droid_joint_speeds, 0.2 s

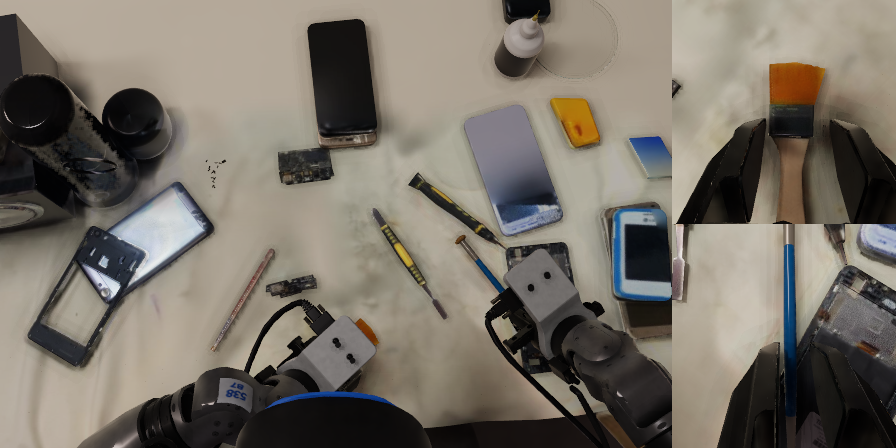R joints 5 -65 12 -30 51 43 6, 197 -193 21, 43 31 -85, 58 -82 -1, 16. L joints -20 33 -47 -43 -74 71 58, 146 0 17, 37 -43 -82, -76 -65 0, 36. Camera 107 7 958, 19 0 -98, -2 -100 0

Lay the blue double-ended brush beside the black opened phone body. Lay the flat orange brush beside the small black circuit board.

[0.26, -0.11, -0.29, -0.15, 0.11, -0.13, 0.05, 0.80, 0.00, 0.01, 0.09, -0.19, -0.18, 0.02, 0.17, 0.56]
